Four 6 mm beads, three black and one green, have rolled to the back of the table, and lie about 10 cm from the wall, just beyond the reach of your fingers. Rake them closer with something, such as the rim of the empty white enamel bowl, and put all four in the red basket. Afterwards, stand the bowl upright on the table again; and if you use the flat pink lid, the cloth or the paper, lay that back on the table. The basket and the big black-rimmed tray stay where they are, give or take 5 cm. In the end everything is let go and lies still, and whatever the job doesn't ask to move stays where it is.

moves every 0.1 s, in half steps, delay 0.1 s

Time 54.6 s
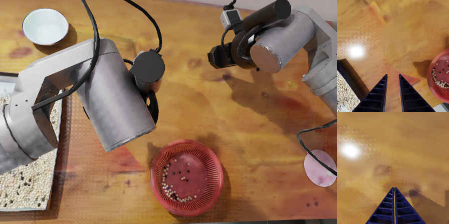C568 R567660341486592538595501533004e619593270 L508647299515595527588500452024e446581245

R469486375496480499497
R470488371494480498497
R471486372495480496497
R471488372494480498497
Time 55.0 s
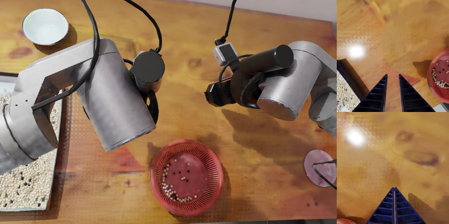C568 R561658314484593532589500545004e626598263 L508647299515595527588500452024e446581245

R473488374494480498497
R473490374496480499497
R471490372496480499497
R474498385494484498497
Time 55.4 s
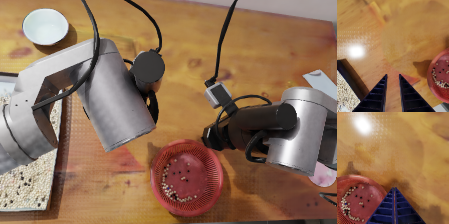C568 R557656288481595526583501556004e627603257 L508647299515595527588500452024e446581245

R477508403496486499497
R484526431498490499497e500502497
R488540447498494499497e503498502
R497550472
